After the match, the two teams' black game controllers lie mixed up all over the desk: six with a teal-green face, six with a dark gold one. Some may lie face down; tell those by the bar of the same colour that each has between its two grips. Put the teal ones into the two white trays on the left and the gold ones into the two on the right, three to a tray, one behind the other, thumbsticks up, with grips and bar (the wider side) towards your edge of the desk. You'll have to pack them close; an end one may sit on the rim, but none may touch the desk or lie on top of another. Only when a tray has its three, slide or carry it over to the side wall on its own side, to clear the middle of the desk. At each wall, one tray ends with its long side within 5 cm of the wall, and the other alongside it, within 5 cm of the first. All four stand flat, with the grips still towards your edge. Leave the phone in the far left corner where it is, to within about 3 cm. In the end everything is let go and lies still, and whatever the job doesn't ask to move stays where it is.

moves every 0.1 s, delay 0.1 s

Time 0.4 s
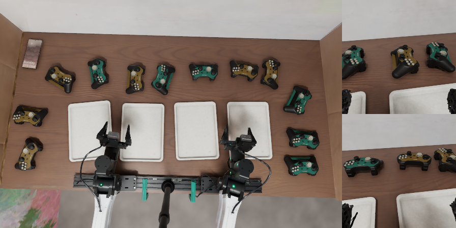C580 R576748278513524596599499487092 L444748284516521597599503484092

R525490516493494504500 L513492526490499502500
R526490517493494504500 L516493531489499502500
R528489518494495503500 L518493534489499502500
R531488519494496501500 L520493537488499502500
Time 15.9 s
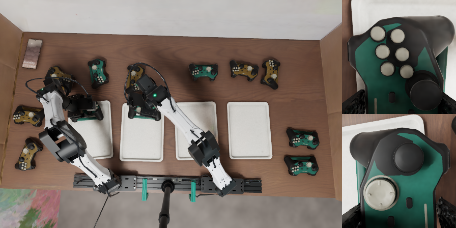C580 R468763302463593496509508599063 L399778303531595494508491401063

R489515495500494505490
R494520493498495504490
R498518489497496502490
R499517488496496502490
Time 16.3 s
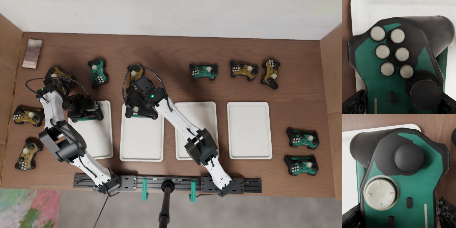C580 R466769304461592498507505600063 L399778303531595494509491401063

R498515490497496502490
R498513490497496502490
R498513489497496502490
R498512489497496502490
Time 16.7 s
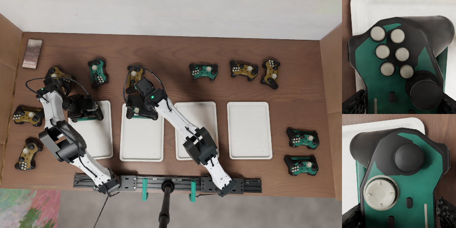C580 R465773304461592498506505600063 L399778303531595494509491401063

R498511489496496502490
R498509489496496502490
R498509490497496502490
R498509490497497502490
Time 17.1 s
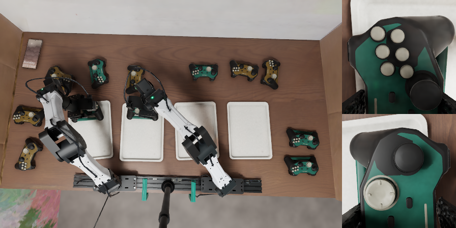C580 R465776304461592498506505600063 L399778303531595494509491401063

R498509490497497502490
R499508489497497502490
R499505489497497502490
R499503489497497502490
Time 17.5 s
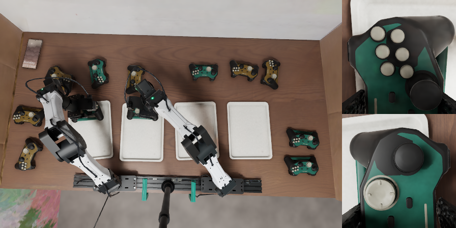C580 R466778303461592498506505600063 L399778303531595494509491401063

R498500490497497502490
R498500490497497502490
R498499490497497502490
R498499491497497502490
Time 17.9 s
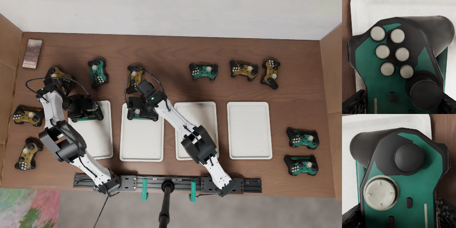C580 R465779302461592496506507600063 L399778303531595494509491401063

R498497494498497502490
R499497497
R500497498
R501498499
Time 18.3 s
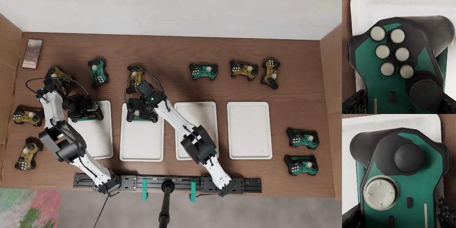C580 R465779301459591494503508600063 L399778303531595494509491401063

R501498500
R501498501
R500498501
R500498502
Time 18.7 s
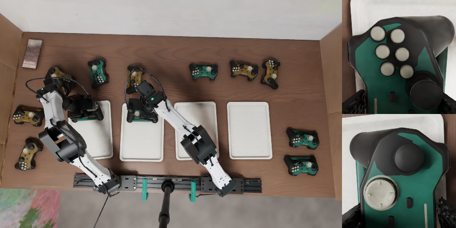C580 R465779301459591493503509600063 L399778303531595494509491401063

R500498502
R500498502
R500498502
R500498501
R500498502
R500498502
R500498501
R499498501
R499498501
R500498501
R500501501 L500504500
R500505501500500499490 L501507501
R500508501 L501510500500499501490
R500512502499501498490 L501512501
R500511502 L501509500
R500511502 L501505501
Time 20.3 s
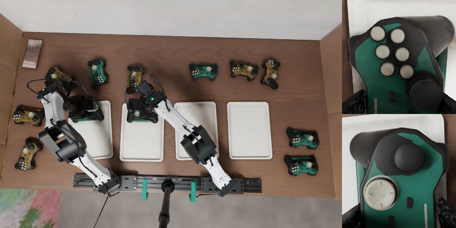C580 R465779301459591493503509600063 L399780302531595495509492401063

R500511502499501498514 L501505501500500500514
R500511502499500498514 L501505501500500500514
R500511502499500498512 L501504501500500500512
R501512501 L501504501
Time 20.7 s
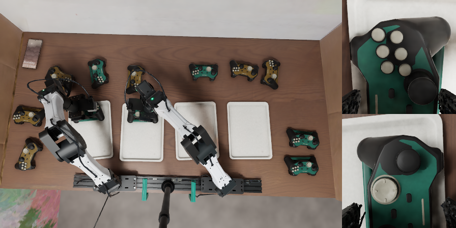C580 R464778301459591494503508600076 L399780302531595495509491401075

R502513500 L501504500
R502510500 L501504500
R503494501 L500493500
R503479502 L499482500
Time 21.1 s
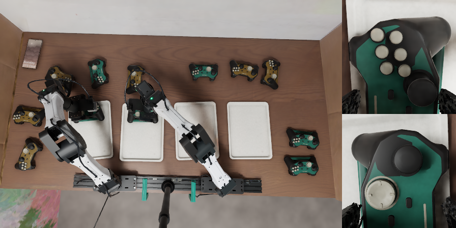C580 R465781300461592491503511599076 L399781302531595495510491401075

R504465504 L496469502
R504456505503500502500 L492457507502500502500
R510453510505500502500 L491455511502494504500
R516449515507500503500 L490456513502488506500
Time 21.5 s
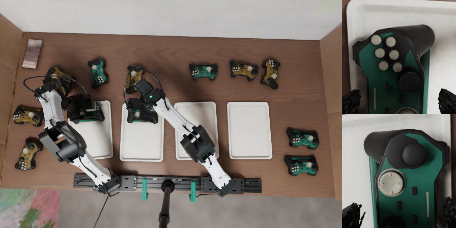C580 R467776299464592487503515599076 L399773301533594491510487401075

R525454523509500503515 L494465521502481509517
R531460528511500503515 L499471528503478511517
R535469529511499501508 L503476533504476513508
R538476526511499499500 L507478537504475514500
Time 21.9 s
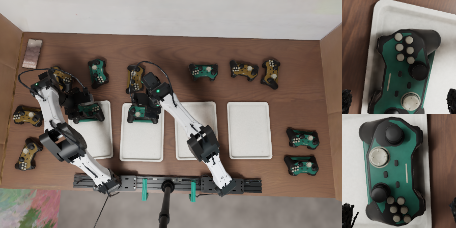C580 R476768306463593492505510599091 L400768307529596495530486406091

R539481524511498498500 L506477538505474514500
R540482522510498498500 L504477537506473514500
R541483522510498497500 L504477537506472513500
R541485522509499497500 L504477536507472512500
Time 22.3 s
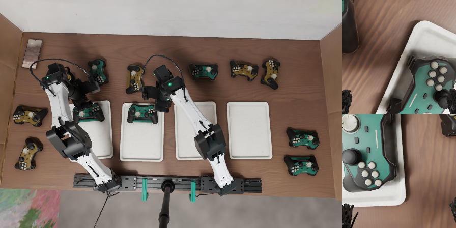C580 R487766314465594498505504600091 L404768318518598503553493416091

R542486521509498497500 L504477536508472511500
R542486520509498497500 L503479533507472510500
R542485519509498496500 L502480532507472509500
R541484520509498496500 L502482532507471509500
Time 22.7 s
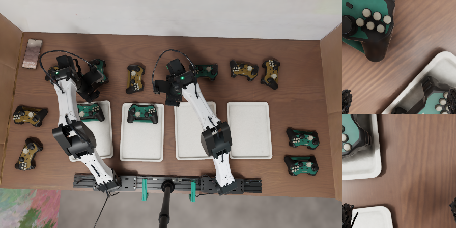C580 R498766321467595503506499600091 L407765327510599512571501430091

R541484520509498496500 L502487529507471507500
R541483521510498497500 L502491528506471506500
R540482523510498497500 L501493525506471505500
R540481523510498496500 L500492525507471504500
